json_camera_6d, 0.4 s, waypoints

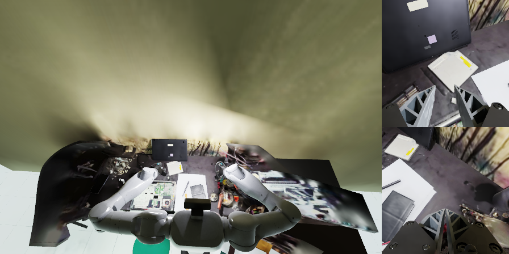R 206 345 1189, -28 23 93, 80 -48 36, 0. L -222 346 1261, 28 6 96, 90 32 -28, 27. Camera 1315, -2 -67 -74
{"right": {"position": [0.206, 0.345, 1.189], "rotation": [-0.530, -0.847, 0.049, 0.801, -0.481, 0.357], "gripper": 0.000}, "left": {"position": [-0.222, 0.346, 1.261], "rotation": [0.325, -0.945, -0.034, 0.903, 0.321, -0.284], "gripper": 0.027}}

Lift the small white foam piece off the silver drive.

{"right": {"position": [0.179, 0.380, 1.181], "rotation": [-0.791, -0.607, -0.076, 0.481, -0.695, 0.535], "gripper": 0.000}, "left": {"position": [-0.210, 0.380, 1.289], "rotation": [0.453, -0.883, 0.124, 0.855, 0.390, -0.342], "gripper": 0.026}}
